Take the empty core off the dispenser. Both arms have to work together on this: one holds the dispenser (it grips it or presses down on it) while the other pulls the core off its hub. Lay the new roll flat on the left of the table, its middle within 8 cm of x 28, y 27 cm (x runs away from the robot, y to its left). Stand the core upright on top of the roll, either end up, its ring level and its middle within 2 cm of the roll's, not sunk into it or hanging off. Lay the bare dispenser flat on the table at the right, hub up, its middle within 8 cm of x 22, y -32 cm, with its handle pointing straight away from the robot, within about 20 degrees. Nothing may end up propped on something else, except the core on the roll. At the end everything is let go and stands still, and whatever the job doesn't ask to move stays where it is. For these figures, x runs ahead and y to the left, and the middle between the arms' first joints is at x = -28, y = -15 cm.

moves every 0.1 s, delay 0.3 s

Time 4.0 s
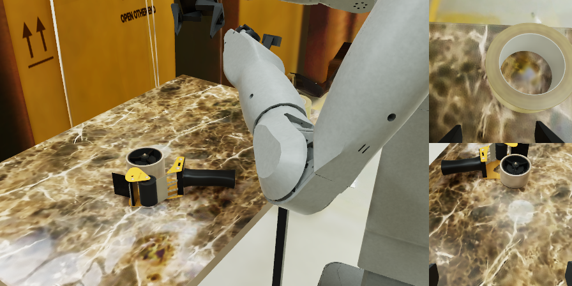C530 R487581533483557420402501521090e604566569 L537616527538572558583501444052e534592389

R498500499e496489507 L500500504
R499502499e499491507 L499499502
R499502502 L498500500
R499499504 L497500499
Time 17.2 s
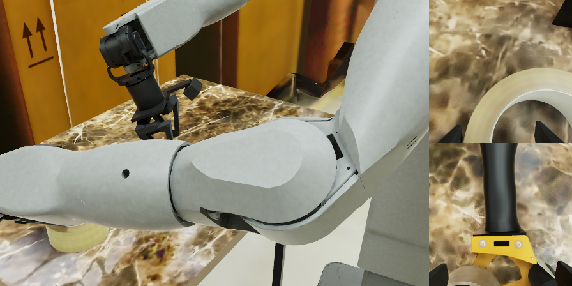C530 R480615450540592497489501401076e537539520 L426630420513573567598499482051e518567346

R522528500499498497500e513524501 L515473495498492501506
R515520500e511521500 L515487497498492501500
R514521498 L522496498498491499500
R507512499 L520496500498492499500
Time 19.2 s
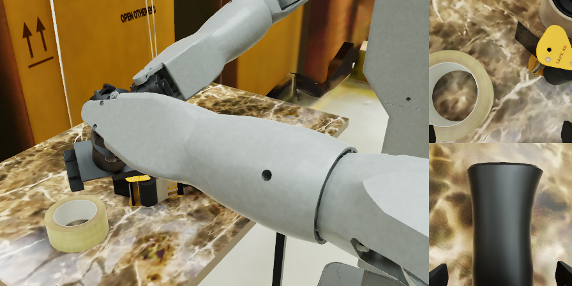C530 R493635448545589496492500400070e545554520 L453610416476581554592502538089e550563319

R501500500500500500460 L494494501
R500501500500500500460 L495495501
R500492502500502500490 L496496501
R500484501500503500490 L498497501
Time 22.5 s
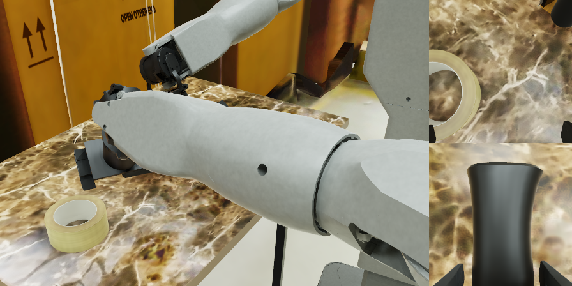C530 R493627454539589477448501415053e553554537 L455611417477581554592500539089e547557315

R509505542501522499490 Le494489495
R509503538500521500490e535509535
R508502533500521500490e535509530
R509502528499520499490
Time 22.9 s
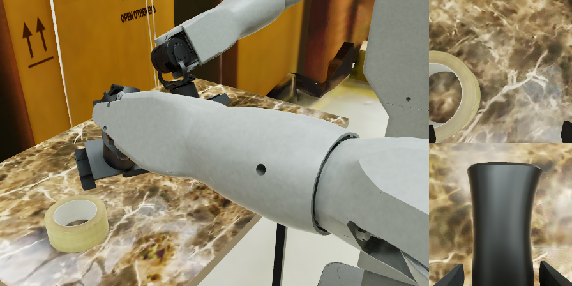C530 R495625463533589469430501428053e560554547 L456611418477581554592500539089e547556314

R510504528499520499490 Le494489495
R508503530500521499490 Le493487495
R507502530500521499490
R506501530499521499490 L496497499
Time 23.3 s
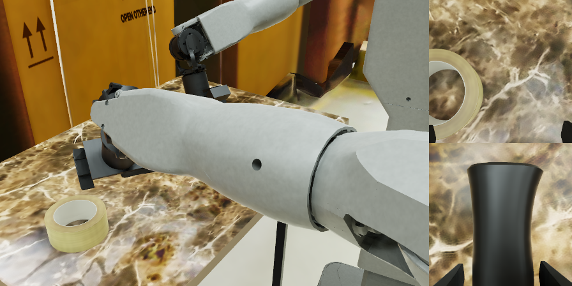C530 R497625476523589461413501451053e572556559 L455610417477581554592500539089e546554313

R505501530499521500490
R506502529499520499490 Le494489496
R506501527498520499490 Le493487495
R506501527497521499490e536508512 L498498499
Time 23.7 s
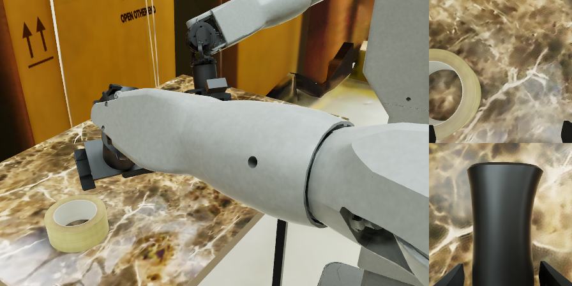C530 R498624486510589455402500478053e584557566 L456611417477581554592500539089e545552312

R506501526497520500490e536509510 L497497499
R507503525497520500490
R508504523497520499490 L502502500
R507502524497520499490 Le494488496
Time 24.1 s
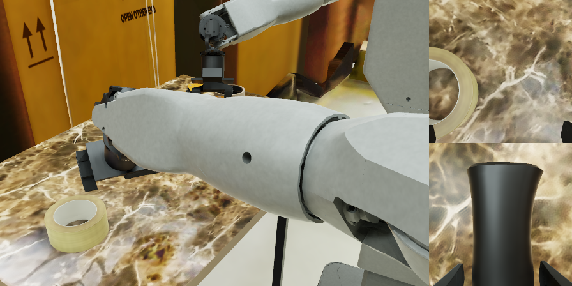C530 R498623496496587451400499507053e596559572 L456611417478581554592500539089e543549311

R505500524497520500490 L510502512502501500500e496494498
R505500524497520500490 L517502523502502501500
R506502521498517500490 L520500532504502502500
R507504517498515500490 L525501537506502501500
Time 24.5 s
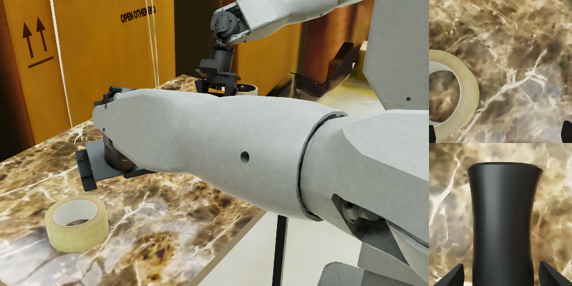C530 R499622504484585450405500531053e607561574 L456611418477581554592500539089e543548311

R506504513498513500490 L523502532505501501500
R505503513499512500490 L521502531504501501500e503513508
R504503512499512500490 L521501532504501501500e501512508
R503502512498513500490 L521499534505502501500
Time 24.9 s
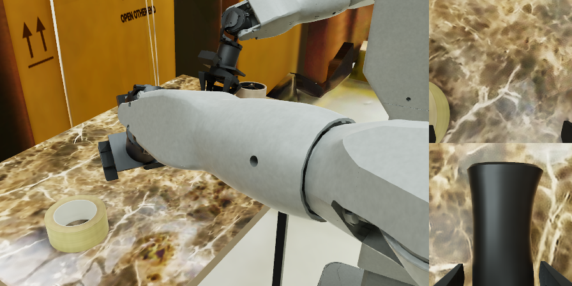C530 R499621514468583454417500556053e618563575 L464612428477578558593500537089e544552313

R504503508499508500490 L513497523504501501500
R505504507500508499490 L514499523504501501500
R504503510500511499490 L518502526503501501500
R502501513499513501490 L522503532504501501500
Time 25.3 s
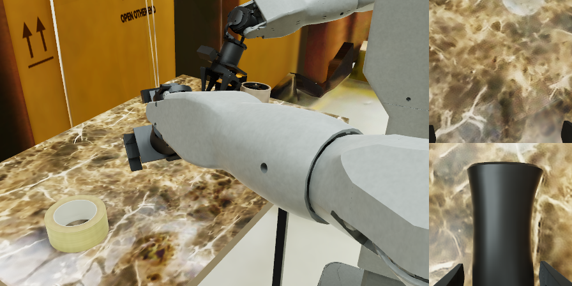C530 R498620519460581457427500568053e623565574 L472614438478576561594500535089e545557316

R503503508499508500490 L517499526504501500500e500510509
R505506507500508498490 L516499524504501501500e498508508
R503505509500510498490 L516499526504501502500
R501502513500512500490e510502498 L518499531504501502500
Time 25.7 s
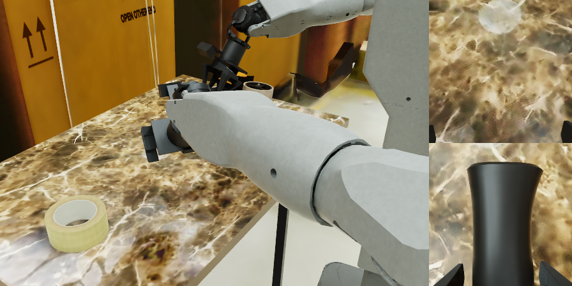C530 R498620524453580464438500579053e628567572 L480615449478572565594499533089e547564320

R502503505500508500490e506498502 L516499525504501500500
R504504505500507499490 L518499525504501500500
R501502510500510499490 L517501527504501501500
R500502516501513499490 L519500532504501501500e501515516
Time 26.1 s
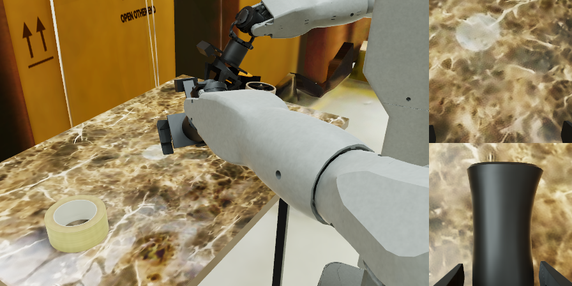C530 R498621529449581471450500587053e631569571 L486616458477569568595500532089e548569324

R502504507501508499490 L517500525504501500500e499510512
R504507500499507498490e502501500 L514499523503501501500
R503506503499510498490e501500500 L514499526504500502500
R500503512501512498490 L520500532504501501500
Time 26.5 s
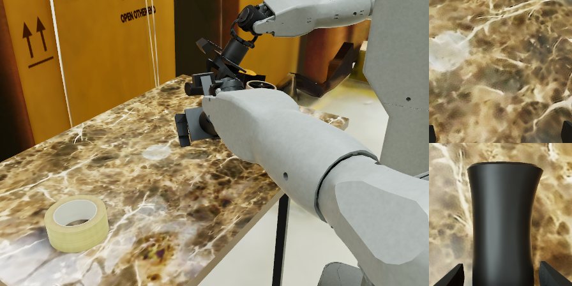C530 R498621535446582480464499593053e633571569 L494617468479566572596499529089e550574330

R498499511502508499490 L519501525504501499500
R500503508501508498490 L517501523504501500500
R502507505499510497490e499501499 L515500526504501501500
R501507507499512498490e498501499 L520500532504501501500
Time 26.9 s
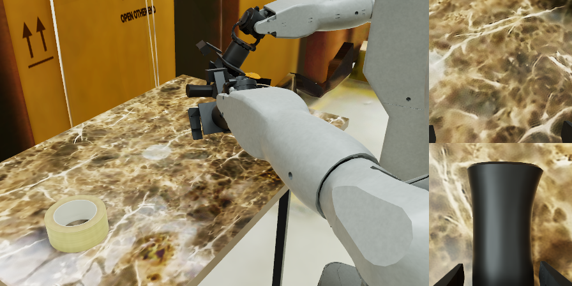C530 R498622537446583487476500597053e633572567 L501617477479563575596499528089e552579335

R501504504500507499490 L517500525503501500500
R498500514502509499490 L516499524503500500500
R498502514501511498490e496501499 L517501526504501501500
R500507510500512497490e495500500 L519502531504501501500e503512520
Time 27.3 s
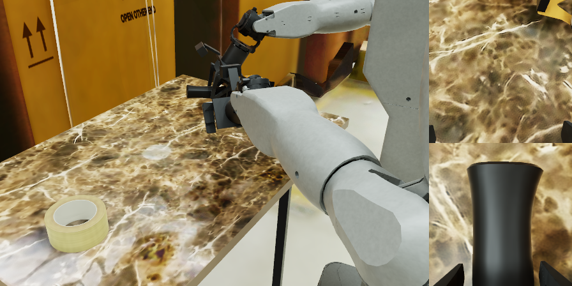C530 R498624538447584492489503599053e632574566 L508618487480560578597499526089e554585342

R501505501499506498490 L517501524504501500500
R499502508500508498490 L514499523504500500500
R498502514501512498490e495501499 L515500527504500501500
R499506513500513497490e493499501 L520503530503501501500
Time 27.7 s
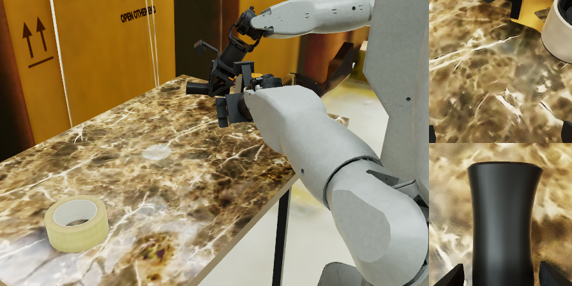C530 R498625544449586501504502600053e632575565 L515619496480556580597500524089e556589348

R499507509499512497490 L524500532504502500500
R499505515501514497490 L518499527504501500500
R498505514501513498490e492499501 L512499521503500501500
R500506499498506499490e493489511 L506500512
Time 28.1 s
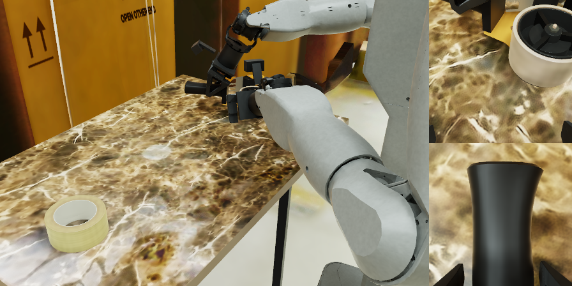C530 R497627548453588508519502598053e629576564 L522620505480553582597500523089e558593355

R500508499499502499490 L502500505
R499507512502504499490
R499507514503505500490
R500509506501503499490e495489511
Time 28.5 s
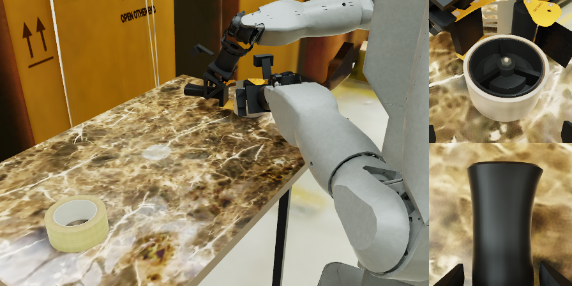C530 R497629549457589512532503595053e626576564 L527619512481550584597500522089e561595360

R501508499e494486514
R500504501
R497500510502502501490
R499504509502502501490
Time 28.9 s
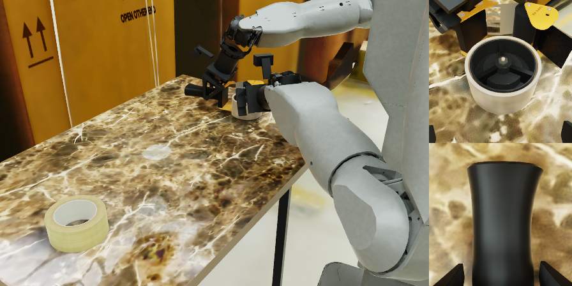C530 R497633553458590515537501593053e625574565 L526619513480550584597501523089e561596361

R502508503e497491509
R503506500e498490509
R502501500
R503501503
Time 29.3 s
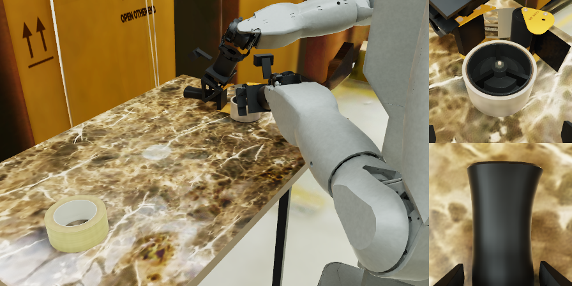C530 R496634554458589517539501592053e624572567 L526619513480550584597501523089e561596361

R503503501
R503503501
R503503501
R503503500
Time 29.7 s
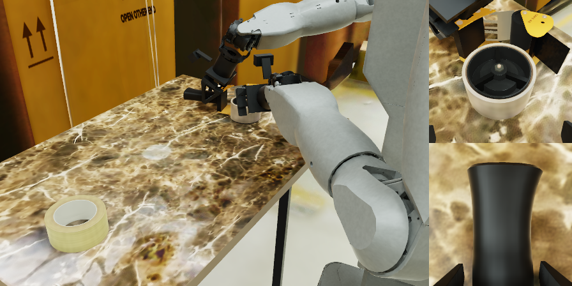C530 R496635554457589516538502592053e623570569 L526619513480550584597501523089e560596361

R502502500
R502502500
R501502501
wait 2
L498511509
L495523518
L493529526
L493522528
L494515524
L494509521
L496505518
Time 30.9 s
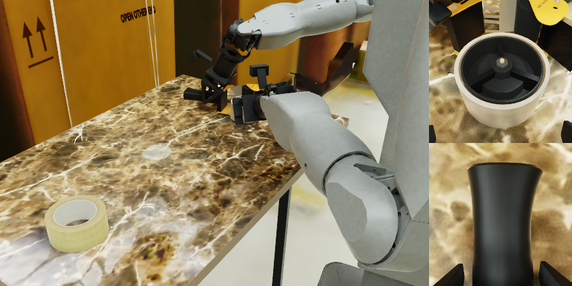C530 R496634554457589516538502593053e623570569 L524629519480551584597500523089e560597367

L497503516
L498502511
L499502509
L499502508
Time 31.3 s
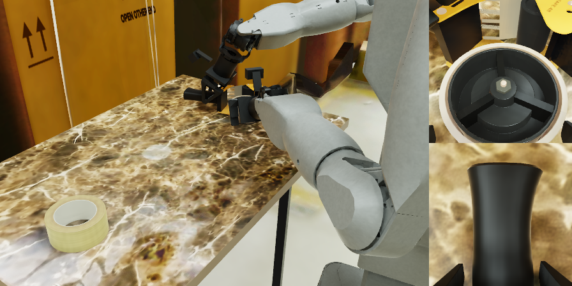C530 R496635554457589516538502593053e623570569 L523632526480550584597500523089e559599375

L499501509
L498500509
L498500508
L499501508
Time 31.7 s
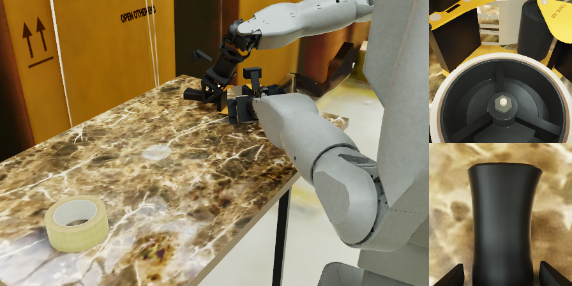C530 R496635554457589516538502593053e623570569 L522634529480550584597500523089e559600378

L499501505
L500500503
L500499501501501500460
L500499501500501500460
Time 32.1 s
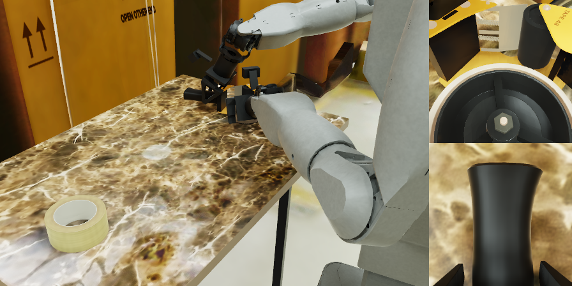C530 R496635554457589516538501593053e623570569 L521634532480550584597500523089e558600381

L499499500500500500460
L499499501500500500460
L500500500500500500460
hold
